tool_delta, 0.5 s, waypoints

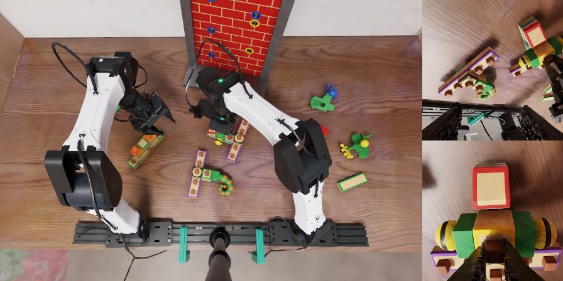R 33 788 328, 2 100 -1, 38 0 92, 13. L -136 694 295, 50 85 -14, 71 -31 63, 44. Camera 873, -1 94 34, 100 1 0

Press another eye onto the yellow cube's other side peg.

R503499511502499500487 L500500500500500500501
